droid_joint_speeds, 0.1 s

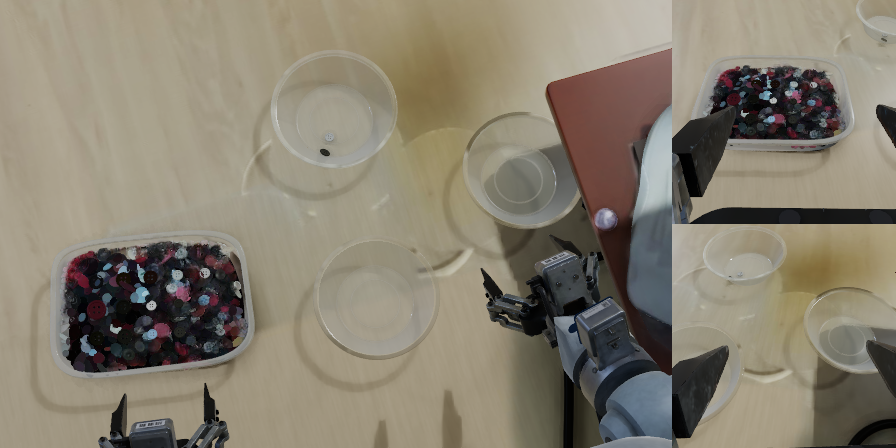R joints -105 72 25 122 10 -25 5, 338 -208 215, 77 9 -63, 16 -99 5, 88. L joints 116 -72 -31 -124 -13 13 -1, 298 219 232, 81 -14 -57, -16 -99 1, 88. Camera 110 79 1428, 26 -8 -96, -29 -96 0

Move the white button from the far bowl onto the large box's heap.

[0.65, -0.10, -0.32, -0.24, 0.37, -0.60, 0.31, 0.28, 0.08, 0.17, -0.13, 0.00, -0.16, -0.01, 0.01, 0.28]
